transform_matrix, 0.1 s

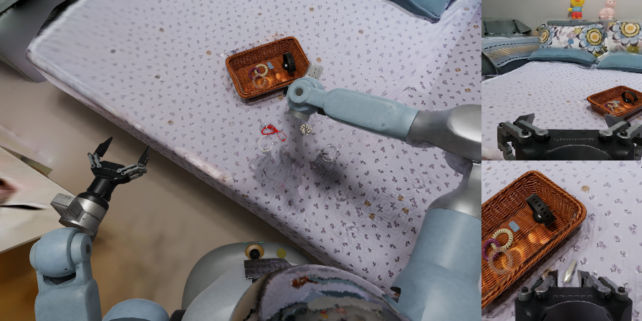R 657 -170 71, 54 -10 -84, -40 -91 -14, 30. L 419 318 264, 92 -29 -26, -29 -96 3, 104. Camera 123 46 926, 33 -2 -94, -5 -100 0
right matrix: 0.744 -0.400 0.536 0.657 -0.413 -0.905 -0.102 -0.170 0.526 -0.145 -0.838 0.071; gripper: 0.030
left matrix: 0.259 -0.293 0.920 0.419 -0.051 -0.956 -0.290 0.318 0.965 0.029 -0.262 0.264; gripper: 0.104

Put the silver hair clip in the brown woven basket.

right matrix: 0.723 -0.430 0.540 0.656 -0.443 -0.889 -0.115 -0.174 0.530 -0.156 -0.834 0.063
